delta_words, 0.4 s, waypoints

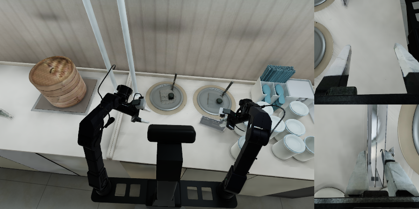R 390 933 476, -46 86 20, 37 -1 93, 22. L -50 781 438, 84 53 -9, -11 0 -99, 61. Camera 1021, 0 84 55, 100 0 0

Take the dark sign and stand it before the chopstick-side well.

R left 1 down 2 near 2 tipnear 1 tipleft 1 open 21 L right 0 ccw 1 open 1
